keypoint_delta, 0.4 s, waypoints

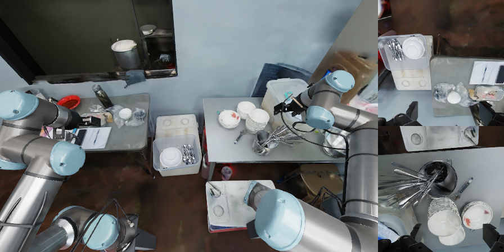R 471 607 556, -6 92 38, -100 -8 5, 88. L -440 536 437, -2 87 49, -100 2 -7, 88. Camera 971, -1 78 62, 100 1 0

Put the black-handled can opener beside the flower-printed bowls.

R404651610516508441527514499
